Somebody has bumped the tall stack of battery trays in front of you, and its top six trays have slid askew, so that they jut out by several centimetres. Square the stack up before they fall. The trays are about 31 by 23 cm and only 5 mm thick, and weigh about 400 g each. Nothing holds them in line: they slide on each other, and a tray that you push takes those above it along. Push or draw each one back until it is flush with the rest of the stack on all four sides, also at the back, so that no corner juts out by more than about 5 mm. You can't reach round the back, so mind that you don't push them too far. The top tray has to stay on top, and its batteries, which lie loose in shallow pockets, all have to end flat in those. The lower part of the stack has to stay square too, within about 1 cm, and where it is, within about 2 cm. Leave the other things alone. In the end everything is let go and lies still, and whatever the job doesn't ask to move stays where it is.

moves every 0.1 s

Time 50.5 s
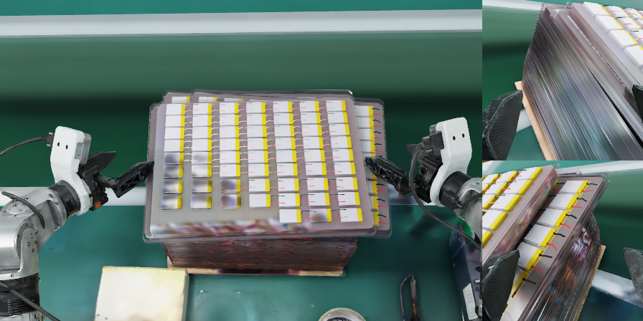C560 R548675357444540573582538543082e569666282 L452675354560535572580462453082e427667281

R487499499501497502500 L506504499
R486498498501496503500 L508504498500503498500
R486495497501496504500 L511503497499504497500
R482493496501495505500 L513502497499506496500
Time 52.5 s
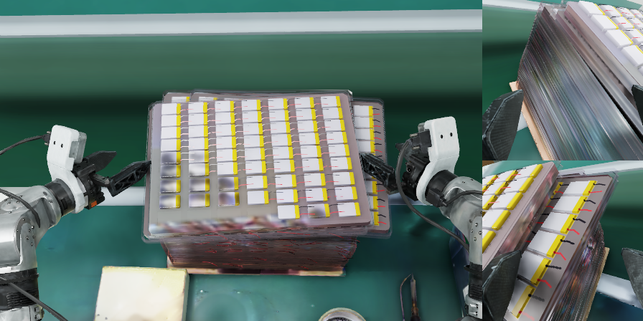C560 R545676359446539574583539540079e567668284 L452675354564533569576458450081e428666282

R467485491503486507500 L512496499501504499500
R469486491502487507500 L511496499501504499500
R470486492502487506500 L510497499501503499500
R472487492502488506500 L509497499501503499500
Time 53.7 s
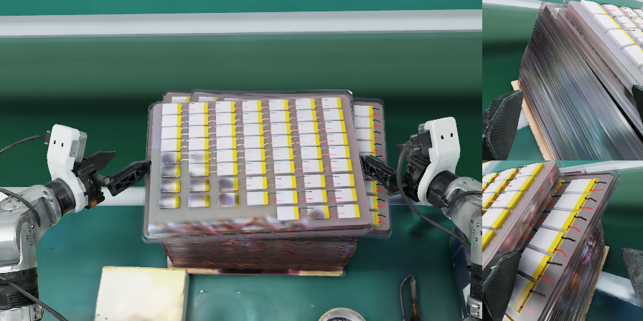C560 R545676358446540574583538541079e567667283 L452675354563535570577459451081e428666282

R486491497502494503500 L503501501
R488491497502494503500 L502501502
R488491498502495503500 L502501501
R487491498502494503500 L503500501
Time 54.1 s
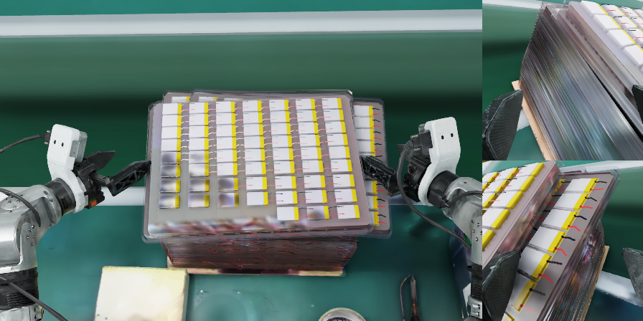C560 R545676358445540573583538541080e567667283 L452675354563535570577459451082e428666282

R487491498502495503500 L503500501
R487491498502495503500 L503500501
R487491498502495503500 L503500501
R487491498502495503500 L503500501
R488491498502495503500 L503500501
R488491498502495503500 L503500501
R488491498502495503500 L503500501
R488491498502495503500 L503500501
R488491498502495503500 L503500501
R488491498502495503500 L503500501
R488491498502495503500 L503500501
R493493499502496502500 L502500501500499501500
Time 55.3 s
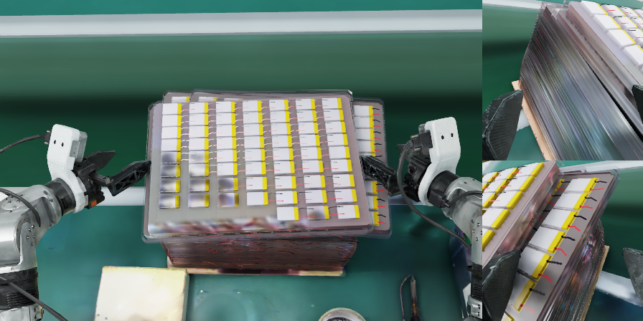C560 R545676358445540573583538541080e567667283 L452675354563535570577459451082e428666282

R499496499502496502500 L500499500
R504497500502497501500 L499499499500498502500
R510499501502499500500 L498499499500498502500
R511497496 L496499499
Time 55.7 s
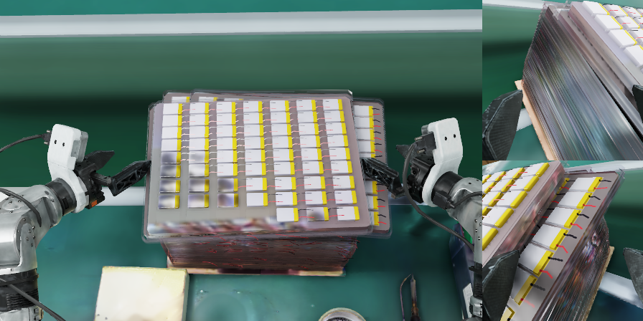C560 R545676357441538571580540545081e568667283 L451675354561536571579461452082e428666281

R511496491 L494498500
R509497488 L492498500
R503497489 L488499500
R502497491 L483499500
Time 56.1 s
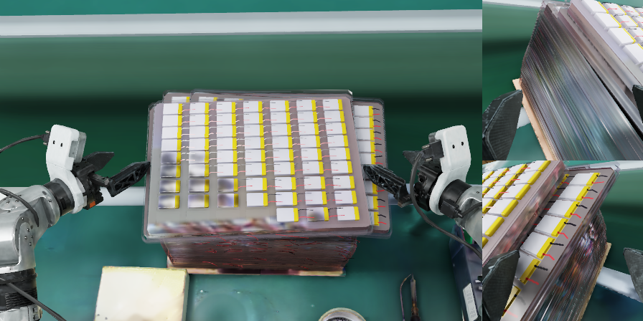C560 R547675354442538572581538545082e570668280 L451675354563536569577459451082e428666281

R502498494 L483499501501497502500
R501498497 L484502501501496502500
R501499499 L493498501504499500500
R501500499 L496492503506500500500
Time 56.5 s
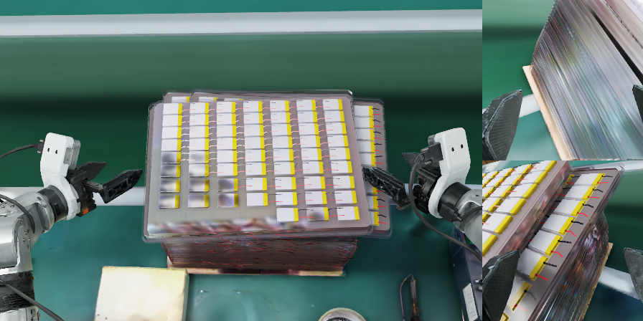C560 R546674353442538572581538545082e570669279 L447681353560541569580459456082e427666281

R499501499 L499490504507500500500
R499502499 L501491503506500500500
R499502499 L502491503506500499500
R498501499 L502486504507500499500
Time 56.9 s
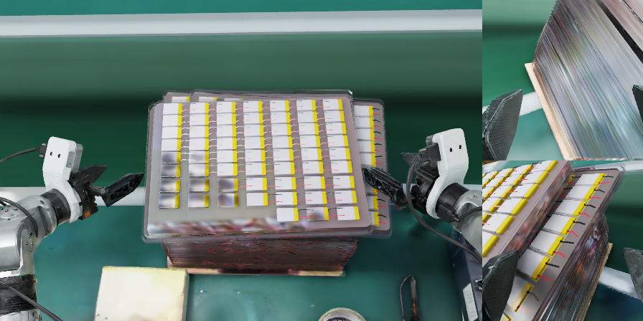C560 R546674353443538573582537544082e570669279 L447683353559542569580460456082e427667280

R496501499499499501500 L502484504507501499500
R495501499 L502482503507501499500
R493501499 L501483503506501498500
R492501499 L501483503506501498500
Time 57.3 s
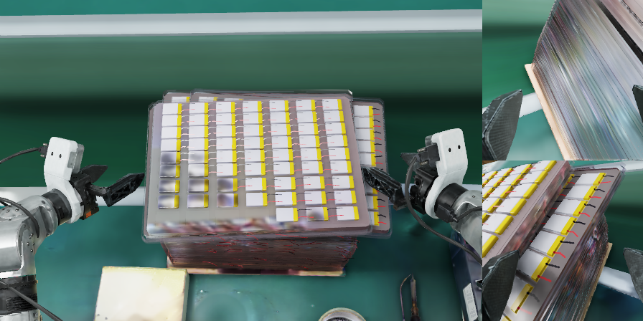C560 R545674353443538573582537544082e570669279 L447683353559541570580460456082e427668280

R491500498499498502500 L500483503506500498500
R491500498499497502500 L500486503505500499500
R490499498499497502500 L500489502504500500500
R494500499 L500494501
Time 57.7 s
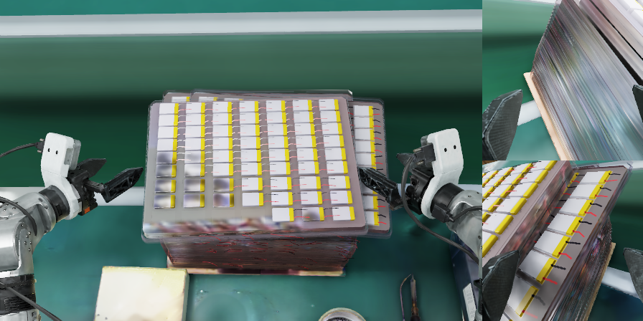C560 R544675353443538572581538544082e569670280 L447680354559537571580461454082e427667280

R497500499499499501500 L500497500
R501500499500500500500
R503500500500501499500
R504500500
R503500500
R503500500
R503500500
R503500500
R503500500
R503500500
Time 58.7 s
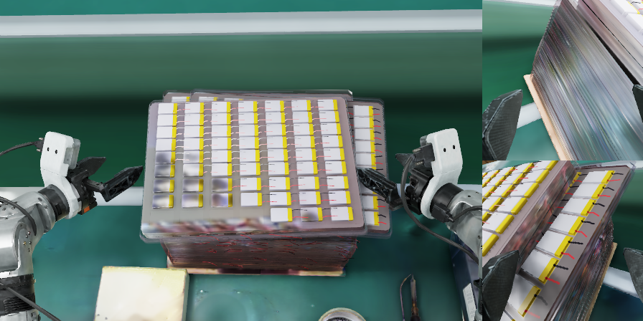C560 R544675352442538572581538545082e569670280 L447679354559537571580462453082e427667280

R503500500
R502501500
hold
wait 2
R502501502
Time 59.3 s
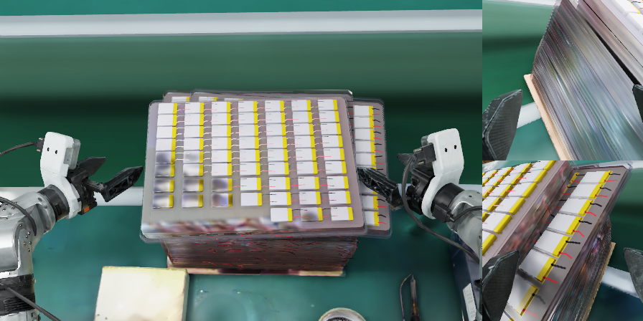C560 R544675352443538572581538544082e570669279 L447679354559537571580462453082e427667280

R504501504
R505502505 L501499500
R506500506
R506500506
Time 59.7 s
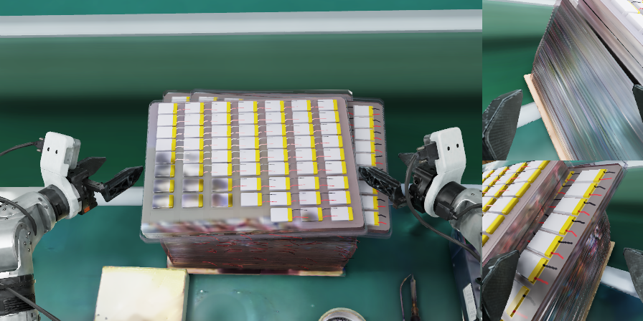C560 R545675354442538572581539544082e570669280 L447679354559537571580462454082e427667280

R505500506
R504500505
R503500505
R501500505 L501499500
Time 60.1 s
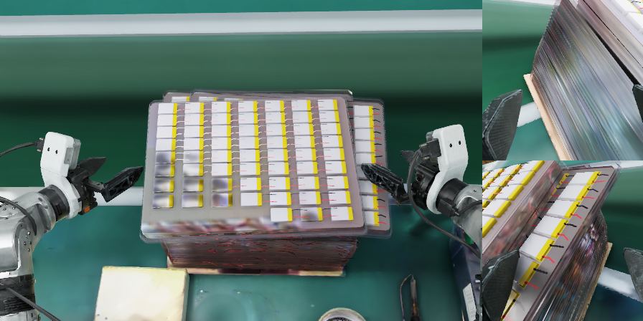C560 R546676355442538572581539544082e569668281 L447679354559537571580462454082e427667280

R501501506
R500501506 L502499500
R499502507
R498502505
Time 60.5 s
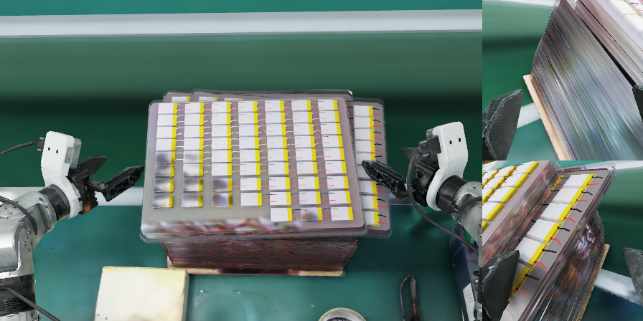C560 R547676356443538572581539544082e569667282 L448678354559537572580462453082e427667280

R498502505
R497502504
R497502503
R498502502
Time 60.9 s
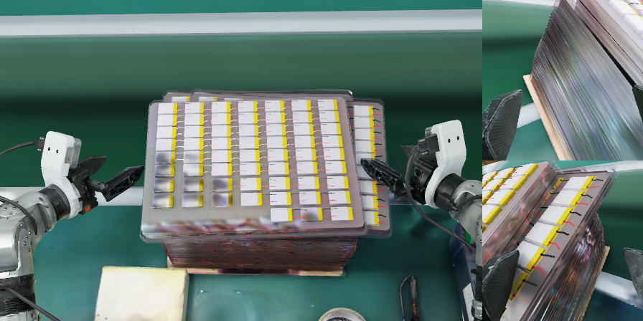C560 R546677357442538573581539544082e568667282 L448678354559537572580462454082e427667280

R498502502
R498502501
R498502501
R499502501
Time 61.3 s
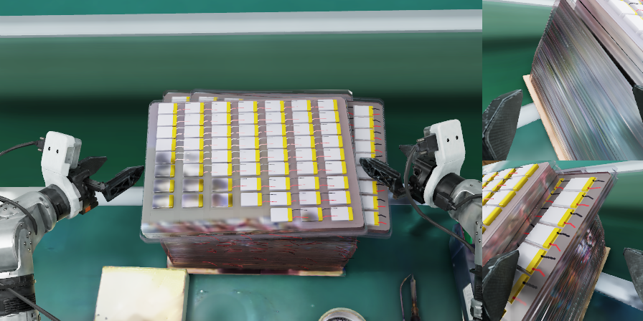C560 R546676358442538573581538544082e568667282 L448678354559537572580462453082e427667280

R499502500
R500502500
R500502500
R500502500
R500502500
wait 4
R495504499 L504500500
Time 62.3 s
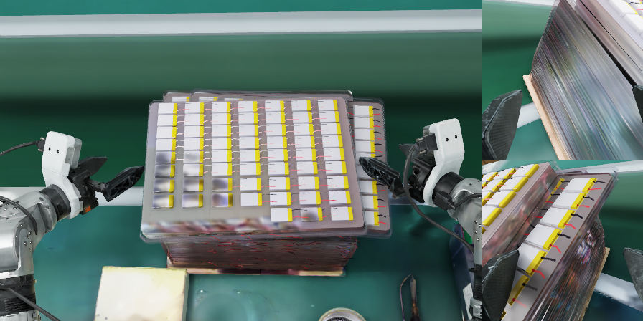C560 R546676358442538573581538545082e568667283 L448679354559537572580462454082e427667280

R489507499 L508500500
R490507499 L508499500
R491507497498498502500 L507499499500502498500
R491507496497497503500 L507499499500503497500
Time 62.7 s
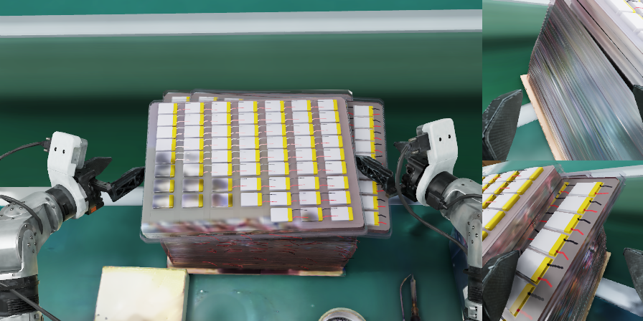C560 R544676359443536574582536545082e567669283 L450679354559537571580462454082e427668280

R489508495497496503500 L511497498501504496500
R488508494497496504500 L514496498501505496500
R485507494498494505500 L518494497501506495500
R482507493498493505500 L522492497502508495500
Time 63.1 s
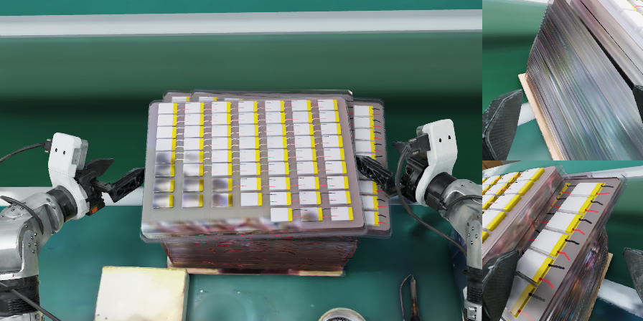C560 R544676359443535574581537545082e567669283 L450679354560537571579460454082e427668280

R479506493498492506500 L526490496502510493500
R477505492497491506500 L531489495503511492500
R473502491497489507500 L535487494503513491500
R469499490497488508500 L539485493503514490500
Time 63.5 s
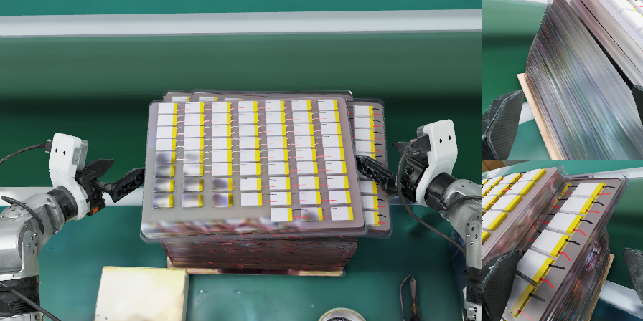C560 R544676359442534574580538546081e567669283 L450680354560537571579459454080e427668280

R469497489498487508500 L544484494504516489500
R470496489498487508500 L549482494505517489500
R470495489498487508500 L551481494505518488500
R473495489498487508500 L553479496505518489500
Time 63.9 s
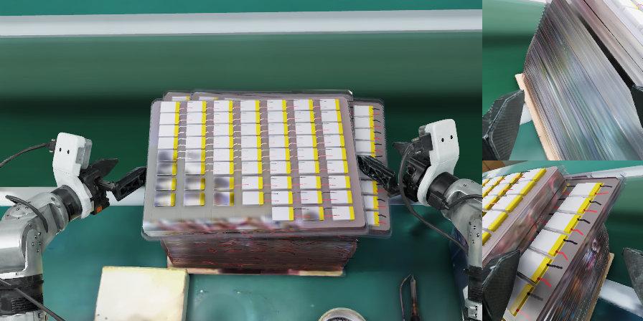C560 R544676359442534574580539545080e567669283 L452680354560537571579458455079e428669281

R475494489499487508500 L554478498505518489500
R476494489499486508500 L555478498505518489500
R476494489500486507500 L554478499506517490500
R477495490500486507500 L556479499506517490500
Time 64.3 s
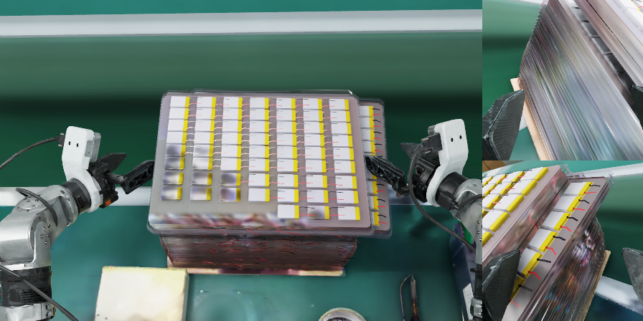C560 R547676358441535573580540545080e568667283 L455680357560536571578457455079e430669283

R478495490500487507500 L556479499505518490500
R478495491500487507500 L556479498505518490500
R478495491500488507500 L557479498505518490500
R480495492500488507500 L559479498506518490500
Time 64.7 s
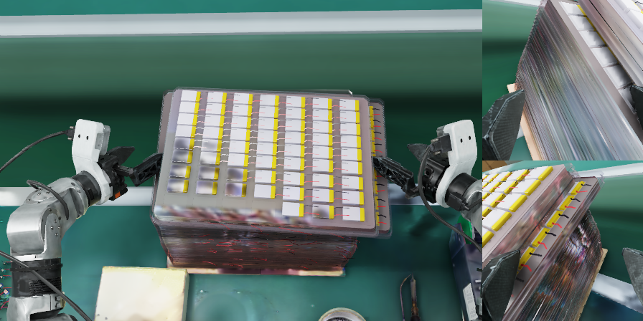C560 R550676358440535572579540546080e569666282 L458680361560536572579457456079e433668286

R482495493500488507500 L560479499505518491500
R481495493501488507500 L559479497505519491500
R477495493501489506500 L555480493505519491500
R475495494501489506500 L552479490505519490500
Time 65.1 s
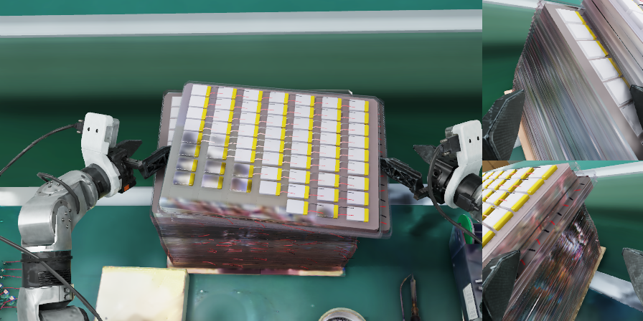C560 R552676357439534572578541547080e569665282 L460680363559536572579458456079e435668288

R477496495500490505500 L546480489505517492500
R479497495500492504500 L542482490504516493500
R481497496500493503500 L539482490504515494500
R483496496501494503500 L536484491504514494500
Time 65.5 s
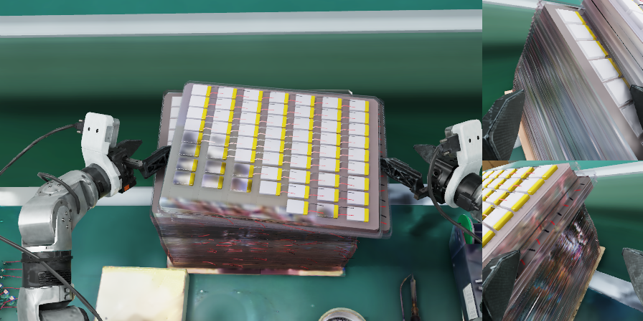C560 R552676357439535571579541547080e569664282 L460680363559536572579458456079e435668288

R484497497500494503500 L533484491504513495500
R486497497500495503500 L531485492503513495500
R486498497500495503500 L530485492503512495500
R487498498500495503500 L528486493503511496500
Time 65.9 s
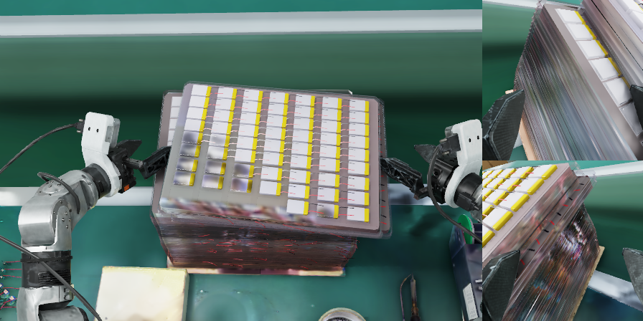C560 R552676357440535571579540547080e569664282 L460680363559536572580459456079e435668288

R488499498500495502500 L526486493503511496500
R489500498500496502500 L525487493503510496500
R490499498500496502500 L523487494503510496500
R491500498500497502500 L521488494503509497500
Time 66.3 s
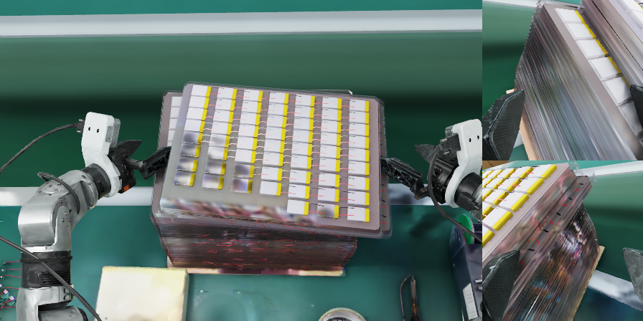C560 R552676357440536571579540546080e569664282 L460680363559537572580459456079e435668288

R491501498500497501500 L519488495503508497500
R492500499 L518489495503508497500
R493501499499498501500 L517490495502507498500
R494501499 L517490496502507498500
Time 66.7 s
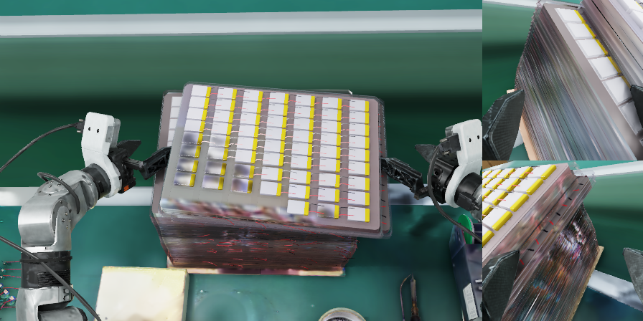C560 R552676357440536572579540546081e569664282 L460680363559537572580460456079e434668288

R496501499500499500500 L515491496502507498500
R497502500 L513491497502506498500
R497502500 L513492497502506498500
R496502499 L513492497502506498500
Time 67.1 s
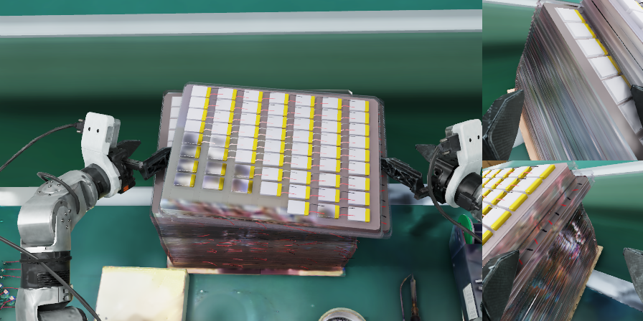C560 R553676357440536572579540546081e569664282 L460680363559538572580460455080e434668288

R496501499 L513491497502506498500
R495501499 L513491497502506498500
R495501499 L513492497502506498500
R495501499 L513491497502505498500
R495501499 L513492497502505498500
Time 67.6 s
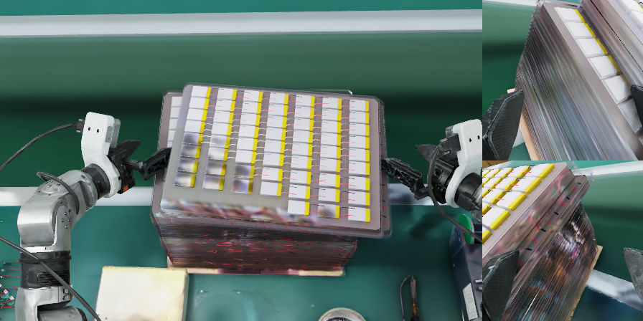C560 R553676357440536572579540546081e569664282 L460680363559538572580461455080e434668288

R495501499 L513492497502505498500
R495501499 L513492498502505498500
R495501499 L513492498502505497500
R495501499 L513492498502505497500
R495501499 L513492498502505497500
R495501499 L513492498502505497500
R495501499 L513492498502505497500
R492501498 L517491497502507496500
R488501498500497502500 L521491496502508495500
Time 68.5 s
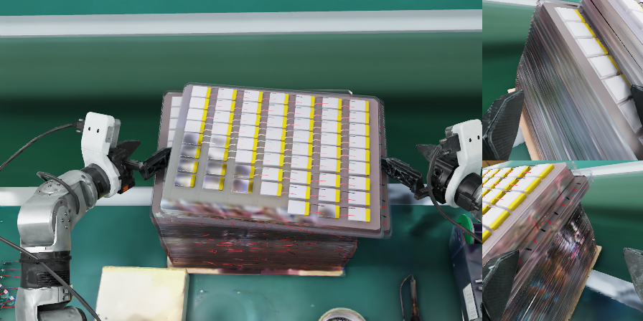C560 R553676357441536572580539546081e569664282 L460680363558538572580461455080e434668288

R485500497500495504500 L526489495502510494500
R482500497500493506500 L531487494502511494500
R482500497500493506500 L531486494502511493500
R484498497500493505500 L536484493503512492500
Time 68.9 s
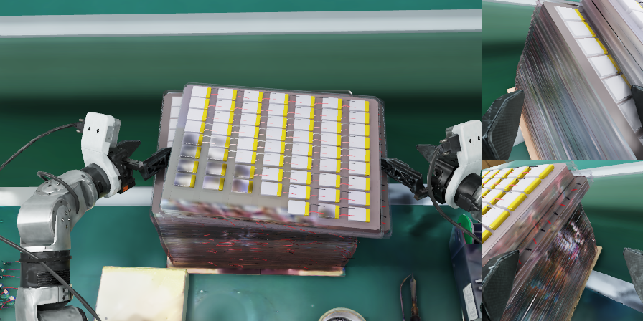C560 R553676357441536572580539546081e569665282 L460680363559538571580460455080e434667288

R485497498501493505500 L542483492503514491500
R485497498501493504500 L545482492504515491500
R489496500501494504500 L547481492504515491500
R492496502501494503500 L550480491504515491500
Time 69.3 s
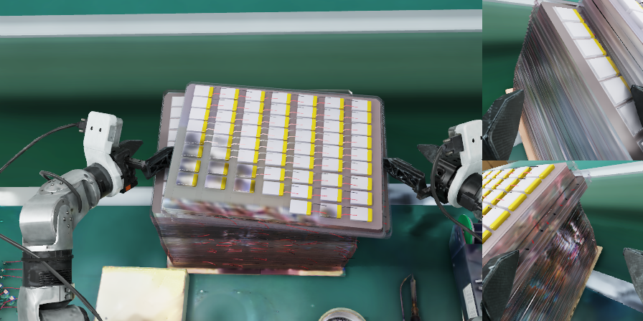C560 R554677358440535572579541546081e569664283 L461680363558538572580460456080e435668289

R491495502501494503500 L548480491504515491500
R487495500501494503500 L545480490504515491500
R486496499501495503500 L538481491504514492500
R488496500501496502500 L535482492504513493500
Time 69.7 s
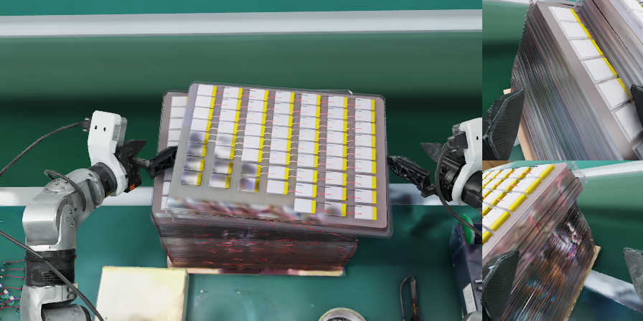C560 R555676358439535571579541546081e568662284 L462680363558539572581460456079e435668289

R489497500501496501500 L532483492504512493500
R489497500501496501500 L529484493504511494500
R489497500501497501500 L527485493504511495500
R490497500 L524485494503510495500
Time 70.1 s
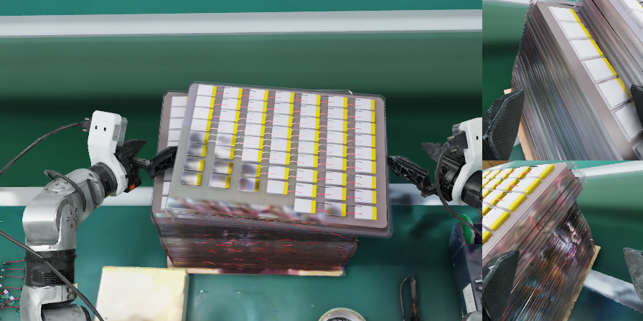C560 R555676358440536571579540546081e568662284 L462680363558539572581460456079e435668289

R491498500 L523486494503509495500
R491499500501498501500 L521487495503509495500
R492499500 L519487495503508495500
R492499500 L517488496503508496500
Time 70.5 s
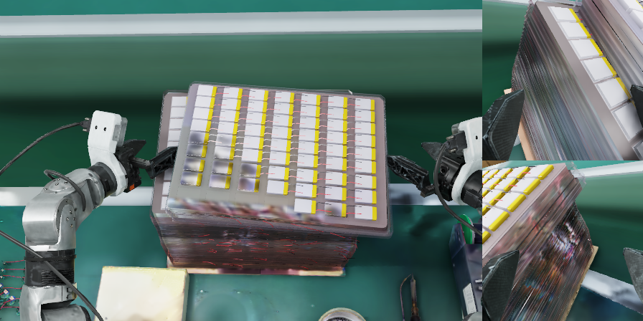C560 R555676358441536572580539546081e568663284 L462680363558539572581461456079e435668289

R492499500500498501500 L516488496503507496500
R493500500 L514489496503506497500
R494500500 L513489497503506497500
R494500500500499501500 L513490497503506497500
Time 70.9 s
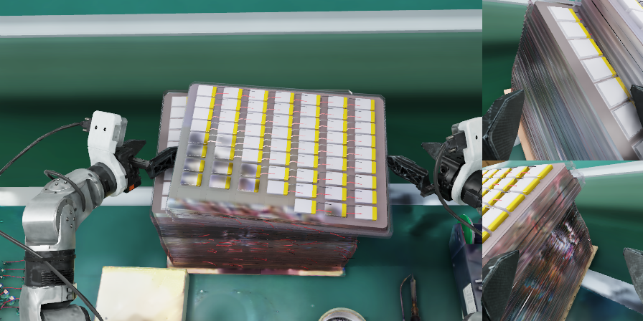C560 R555676358441537572580539546081e568662284 L462680363558539571580461456079e435668289

R495500500 L511491498503505498500
R495499500 L509491498503504498500
R495499500500499501500 L507492499503504499500
R495499500 L507492499503504499500
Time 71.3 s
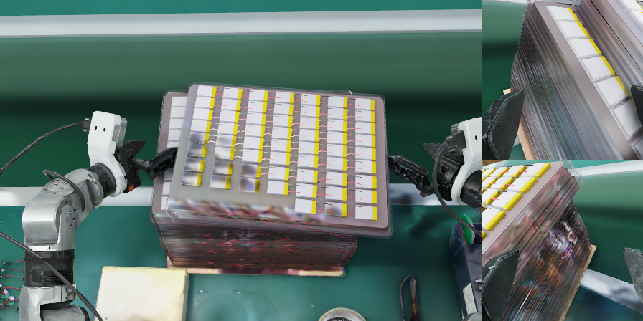C560 R555677359442537572580539545081e568663284 L462680363559539571580461455080e435668289

R495499500 L507492499502503498500
R495499500 L507492499502503498500
R495499500 L508492499502503498500
R495498500 L508492499502503498500
R495499500 L507492499502503498500
R495499500 L507493499502503498500
R495499500 L507493499502503498500
R495498500 L507493500502503498500
R495499500 L507493500502503498500
